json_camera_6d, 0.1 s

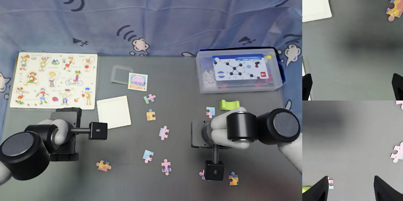R 150 108 613, -3 29 96, -100 -6 -2, 49. L -219 103 605, -2 29 96, 2 96 -29, 89. Camera 743, 1 -29 -96
{"right": {"position": [0.150, 0.108, 0.613], "rotation": [-0.049, 0.955, -0.291, -0.998, -0.056, -0.016], "gripper": 0.049}, "left": {"position": [-0.219, 0.103, 0.605], "rotation": [0.999, -0.016, 0.029, 0.024, 0.956, -0.293], "gripper": 0.089}}

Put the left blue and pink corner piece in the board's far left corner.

{"right": {"position": [0.144, 0.107, 0.614], "rotation": [-0.076, 0.957, -0.280, -0.997, -0.076, 0.009], "gripper": 0.052}, "left": {"position": [-0.234, 0.104, 0.606], "rotation": [0.999, -0.027, 0.022, 0.032, 0.958, -0.286], "gripper": 0.089}}
